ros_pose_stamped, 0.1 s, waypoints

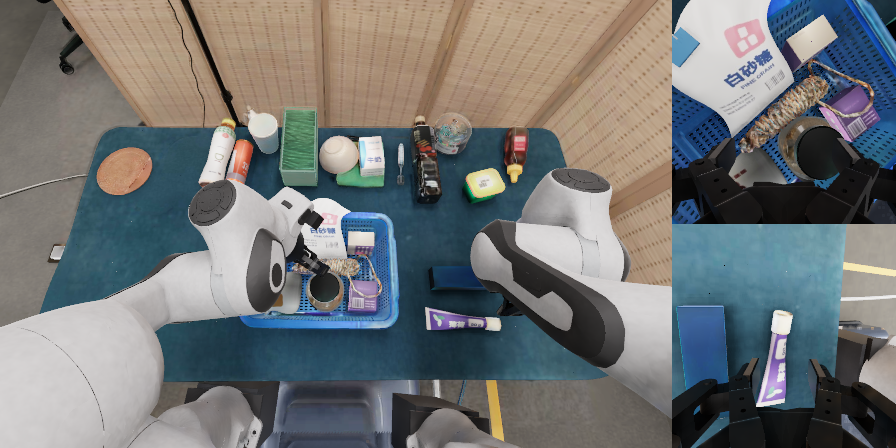R 296 -326 140, -32 -7 -94, -94 -7 33, 44. L 348 86 153, 9 -28 -95, -55 -81 19, 85. Camera 146 7 839, 38 3 -92, 9 -100 0
right_pose: {position: {x: 0.2964, y: -0.3260, z: 0.1405}, orientation: {x: 0.724, y: -0.669, z: -0.096, w: 0.138}}
right_gripper: {position: 0.0439}
left_pose: {position: {x: 0.3481, y: 0.0863, z: 0.1528}, orientation: {x: 0.948, y: -0.280, z: 0.086, w: 0.124}}
left_gripper: {position: 0.0848}

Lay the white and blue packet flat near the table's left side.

right_pose: {position: {x: 0.3055, y: -0.3170, z: 0.1601}, orientation: {x: 0.728, y: -0.664, z: -0.114, w: 0.124}}
right_gripper: {position: 0.0437}
left_pose: {position: {x: 0.3777, y: 0.1143, z: 0.1486}, orientation: {x: 0.926, y: -0.274, z: 0.156, w: 0.207}}
left_gripper: {position: 0.0847}
